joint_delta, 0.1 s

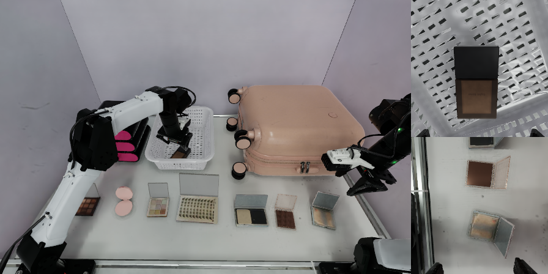R joints -7 70 69 -91 -19 -98, 173 -370 220, 0 33 -94, 100 0 0, 56. L joints -33 144 135 -72 -1 -7, 440 120 98, 15 -8 -99, -43 -90 0, 75. Camera -166 0 682, 75 1 -67, 1 -100 0

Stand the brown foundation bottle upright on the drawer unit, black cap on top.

R500501500500500500499 L504531499519503504499
